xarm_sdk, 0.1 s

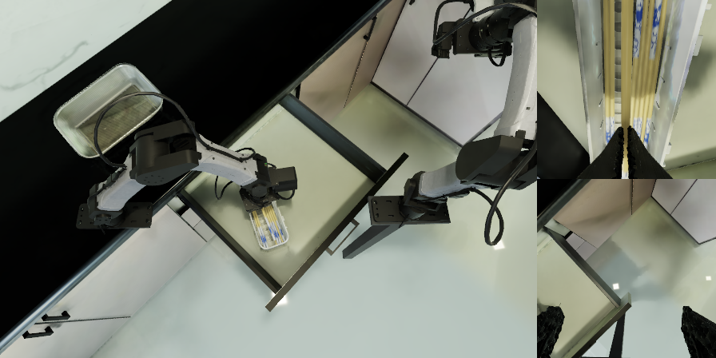R 277 -440 313, 45 2 -90, 0 -100 -3, 94. L 57 8 -85, 0 1 -100, 35 -94 -1, 6. Camera -242 -26 894, 36 1 -93, -2 -100 -1
right.set_servo_cartesian([276.9, -439.9, 312.7, -178.4, -26.4, -0.6])
right.set_gripper_position(850)
left.set_servo_cartesian([57.5, 8.0, -85.0, -179.5, -0.2, 20.5])
left.set_gripper_position(53)

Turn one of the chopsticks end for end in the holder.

right.set_servo_cartesian([276.9, -439.8, 312.8, -178.4, -26.4, -0.6])
left.set_servo_cartesian([53.6, 3.9, -109.0, -179.9, 0.2, 20.1])
left.set_gripper_position(32)
